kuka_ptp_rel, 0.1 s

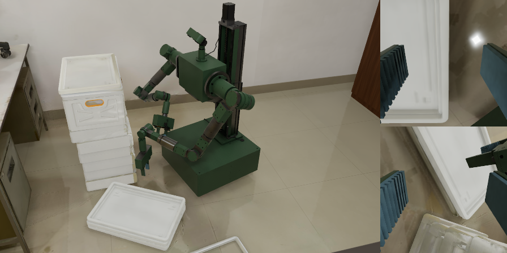R joints 129 -70 -156 -129 24 87 -23, 346 -61 366, 46 46 -76, 82 11 56, 58. L joints -115 -103 149 -76 -16 99 -13, 514 40 249, -1 0 -100, -75 -66 0, 55. Torso joints 276. Base. Head -9 49. Camera 1105 1530 1666, -43 -70 -56, -85 53 0

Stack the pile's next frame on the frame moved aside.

R: GRIP(57.4)
L: GRIP(55.0)
SET_torso({t1 -7.2})
